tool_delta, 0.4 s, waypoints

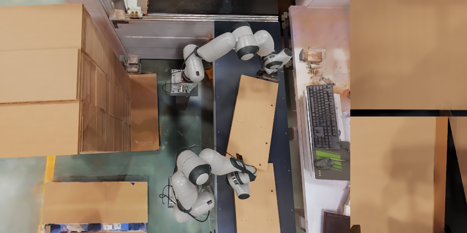R 467 1441 -100, 14 79 60, -21 62 -76, 81. L 754 1510 563, -7 98 -19, -97 -2 25, 84. Camera 1513, 0 99 15, 100 0 0

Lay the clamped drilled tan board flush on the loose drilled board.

R556468476517493491499 L560509505501506490499
